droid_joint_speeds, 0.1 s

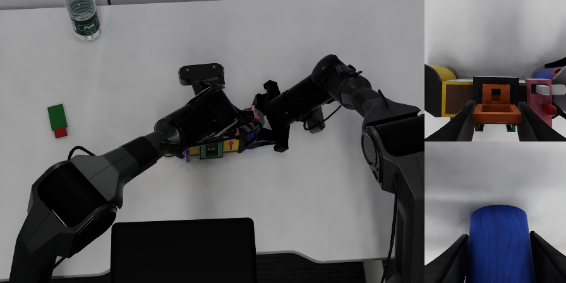R joints 13 126 -79 49 57 66, 380 -89 30, -3 61 -79, -100 -6 0, 49. L joints -49 118 -94 21 57 -62, 355 -7 113, 38 2 -92, 6 -100 0, 33. Camera -193 17 1144, 45 -2 -89, -5 -100 0

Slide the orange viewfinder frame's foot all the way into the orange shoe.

[0.00, 0.00, 0.00, 0.00, 0.00, 0.00, 0.63, 0.05, 0.05, -0.08, -0.01, 0.01, 0.06, 0.78]
